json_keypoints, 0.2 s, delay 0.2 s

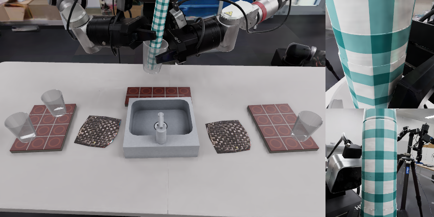R 260 2 343, 37 92 15, 92 -38 9, 32. L 261 -1 289, 39 -91 -10, -91 -40 6, 66. Camera 811 32 600, -72 -1 -69, -2 100 0
{"right": {"points": [215.7, -108.3, 324.5, 235.9, 11.7, 340.8, 283.5, -8.1, 345.2]}, "left": {"points": [213.2, 108.3, 301.3, 221.4, -18.6, 292.0, 299.8, 15.9, 287.0]}}

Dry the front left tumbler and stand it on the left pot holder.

{"right": {"points": [242.6, -115.7, 326.9, 249.2, 3.3, 343.6, 269.0, 0.5, 344.3]}, "left": {"points": [237.6, 114.5, 302.0, 237.3, -7.2, 292.1, 281.0, 1.0, 290.9]}}
